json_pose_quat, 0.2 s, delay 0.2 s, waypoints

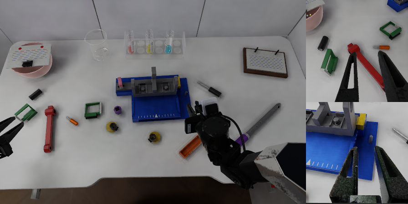R 361 -113 99, 91 22 -36, 24 -97 1, 20. L 289 392 145, 83 -44 -33, -48 -88 -2, 26. Camera 68 17 696, 46 -1 -89, -1 -100 0
{"right": {"position": [0.361, -0.113, 0.099], "rotation": [0.064, -0.817, -0.103, -0.564], "gripper": 0.020}, "left": {"position": [0.289, 0.392, 0.145], "rotation": [0.133, 0.790, -0.209, 0.561], "gripper": 0.026}}

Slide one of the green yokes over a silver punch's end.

{"right": {"position": [0.359, -0.123, 0.113], "rotation": [0.081, -0.811, -0.113, -0.568]}, "left": {"position": [0.300, 0.452, 0.106], "rotation": [0.162, 0.787, -0.224, 0.552]}}
